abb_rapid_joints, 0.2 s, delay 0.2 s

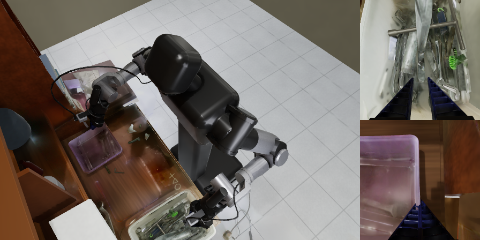R joints 1 -45 -1 -112 -37 62 -76, 389 -381 50, 59 1 -81, 3 -100 0, 2. L joints 35 22 11 -140 31 63 93, 244 324 59, 59 -4 -80, -6 -100 1, 28. Camera 374 418 1239, -30 -40 -86, -80 60 0
T_ROB_R: MoveAbsJ [1.5,-45.1,-1.1,-111.9,-37.3,62.3,-76.5], vmax, fine, tool0;
T_ROB_R: g_MoveTo 2.0;
T_ROB_L: MoveAbsJ [34.8,22.5,11.4,-140.1,31.1,62.6,93.0], vmax, fine, tool0;
T_ROB_L: g_MoveTo 28.4;

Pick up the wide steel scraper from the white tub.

T_ROB_R: MoveAbsJ [2.6,-44.5,-0.5,-111.0,-37.4,61.0,-77.1], vmax, fine, tool0;
T_ROB_R: g_MoveTo 0.0;
T_ROB_L: MoveAbsJ [33.3,21.8,10.0,-139.3,28.7,64.1,92.3], vmax, fine, tool0;
T_ROB_L: g_MoveTo 27.9;
